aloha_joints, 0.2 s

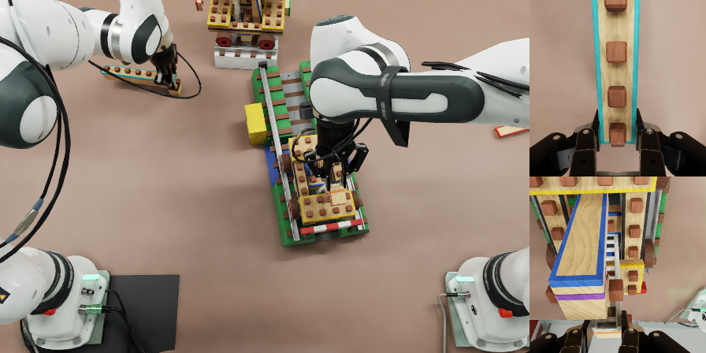R joints 45 6 5 -120 21 99 34, 199 -132 215, -56 -11 -82, 15 -99 3, 32. L joints -33 30 12 -112 -9 141 -96, 577 303 59, 0 0 -100, 98 -18 0, 32. Camera -93 19 1035, 35 1 -94, 0 -100 -1
[-0.582, 0.517, 0.209, -1.950, -0.153, 2.453, -1.675, 0.37, 0.788, 0.105, 0.094, -2.101, 0.370, 1.721, 0.600, 0.36]

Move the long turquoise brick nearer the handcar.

[-0.580, 0.523, 0.209, -1.935, -0.153, 2.438, -1.676, 0.00, 0.787, 0.121, 0.095, -2.093, 0.377, 1.727, 0.592, 0.00]
